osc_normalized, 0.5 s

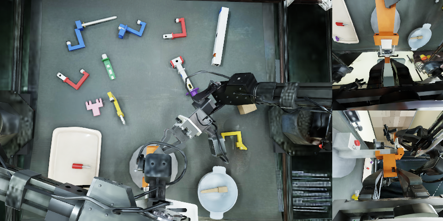R -74 -6 175, -70 71 1, 0 -1 100, 36. L -200 1 213, -22 2 -98, -1 -100 -1, 16. Camera -3 -2 699, 7 -5 -100, 0 -100 5

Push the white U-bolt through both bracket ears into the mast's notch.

[-0.004, -0.005, -0.005, -0.010, 0.000, 0.000, 1.00, 0.042, 0.002, 0.000, 0.000, 0.000, 0.000, 1.00]
